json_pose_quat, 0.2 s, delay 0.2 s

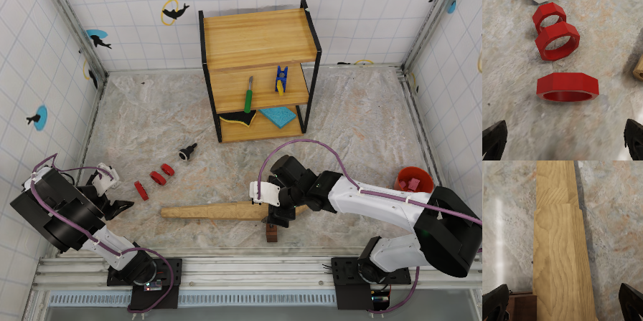R 164 -30 82, 12 54 -83, 99 -7 10, 85. L 216 385 71, 40 -57 -72, -83 -56 -1, 89. Camera -179 5 951, 49 3 -87, 0 -100 -4
{"right": {"position": [0.164, -0.030, 0.082], "rotation": [0.160, -0.689, -0.663, -0.244], "gripper": 0.085}, "left": {"position": [0.216, 0.385, 0.071], "rotation": [0.173, 0.817, -0.436, 0.335], "gripper": 0.089}}

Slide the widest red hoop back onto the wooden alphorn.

{"right": {"position": [0.165, -0.021, 0.071], "rotation": [0.157, -0.689, -0.672, -0.220]}, "left": {"position": [0.226, 0.380, 0.062], "rotation": [0.168, 0.818, -0.434, 0.338], "gripper": 0.090}}
